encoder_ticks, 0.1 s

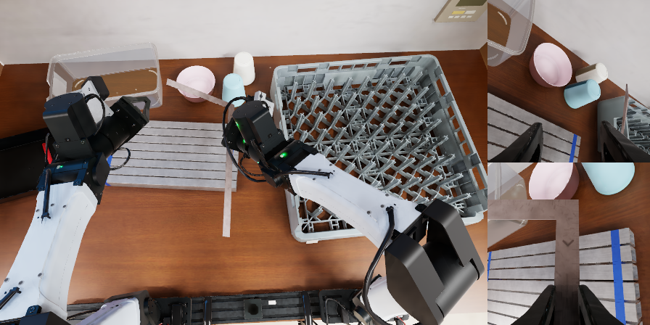R joints 37 101 68 -7 5 52, 407 38 169, 66 39 -64, -8 -82 -57, 17. L joints 8 80 56 -7 22 -36, 428 237 245, 83 -29 -48, 14 -73 67, 40. Camera 71 25 795, 37 -2 -93, -4 -100 0
2471,3199,2825,1966,2107,2643,17,2137,2960,2689,1964,2297,1634,40

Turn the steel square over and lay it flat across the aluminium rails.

2505,3257,2914,1874,2174,2628,0,2201,2970,2718,1891,2335,1717,40
